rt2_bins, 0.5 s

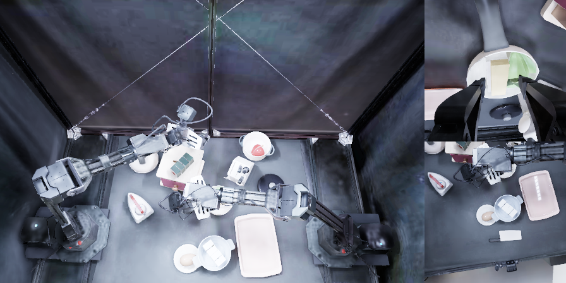R 120 -5 67, 15 -27 -95, 98 20 9, 40. L 342 39 184, 54 -53 -66, 52 82 -24, 66. Camera -220 1 1242, 45 -1 -89, 2 -100 2

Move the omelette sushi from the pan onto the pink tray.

0 129 128 120 128 129 129 103 128 128 128 128 128 128 0
